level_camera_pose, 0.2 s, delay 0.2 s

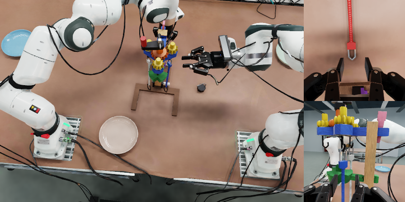R 153 823 534, -100 1 -7, -7 1 100, 36. L 86 1077 842, -2 100 1, 98 2 -22, 42. Camera 1153, 1 92 39, 100 -1 0
R538706384400501493493501600036 L521769460498600501598502478042

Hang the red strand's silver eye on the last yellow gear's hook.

L520770464500600500598500480042
